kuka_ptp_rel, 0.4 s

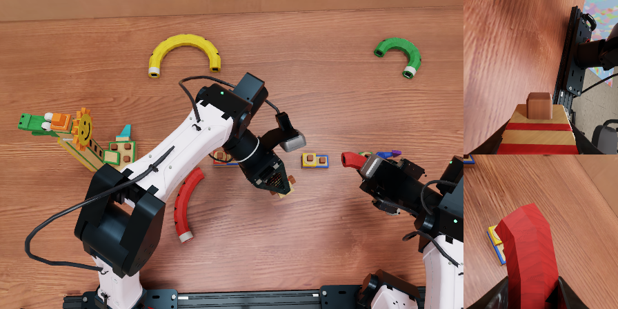R joints -27 54 29 -28 -48 -79, 257 -240 160, 70 48 -53, 71 -51 48, 29. L joints -35 113 89 -67 51 26, 222 -68 165, -46 -63 -63, -67 -21 71, 31. Camera 19 24 908, 34 1 -94, -2 -100 -1

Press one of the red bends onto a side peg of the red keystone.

R: PTP_REL {A1 8.46, A2 6.02, A3 4.14, A4 0.62, A5 -1.53, A6 -9.44}
R: GRIP(0.0)
L: PTP_REL {A1 -0.01, A2 -0.39, A3 -1.19, A4 0.05, A5 0.04, A6 0.23}
L: GRIP(0.0)
